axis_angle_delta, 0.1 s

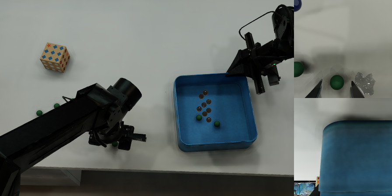R 458 -193 56, -5 66 -75, -100 -7 1, 3. L 277 106 22, -1 1 -100, -17 -99 0, 31. Camera 26 0 872, 40 3 -91, 2 -100 -2

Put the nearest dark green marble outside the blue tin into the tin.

right position: 0.0 0.0 0.0; gripper: 0.0
left position: 0.0 0.0 -0.6; rotation: 0.71 0.70 -0.11 0.3; gripper: 3.2
